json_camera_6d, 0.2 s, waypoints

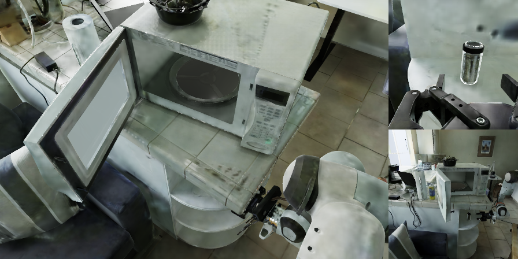R 152 234 1091, -71 -41 57, 68 -60 42, 85. Camera 1073, 0 -62 -79
{"arm": {"position": [0.152, 0.234, 1.091], "rotation": [-0.171, -0.690, -0.703, 0.680, -0.599, 0.422], "gripper": 0.085}}

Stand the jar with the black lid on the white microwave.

{"arm": {"position": [0.149, 0.222, 1.104], "rotation": [-0.117, -0.708, -0.697, 0.714, -0.548, 0.436], "gripper": 0.085}}
